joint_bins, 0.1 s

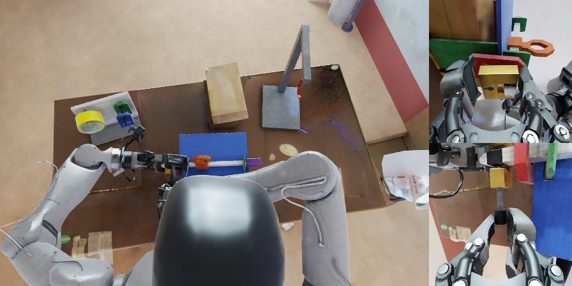R joints 18 -94 -29 -108 104 34 -41, 306 157 170, 41 42 -81, 13 -90 -41, 16. L joints 58 -42 -46 -70 -48 -23 -68, 400 179 154, 14 -98 -17, 1 -17 99, 53. Camera 74 -3 1224, 35 2 -93, 10 -99 1

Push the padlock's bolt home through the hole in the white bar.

128 128 128 130 126 128 131 0 128 129 128 127 128 128 129 27
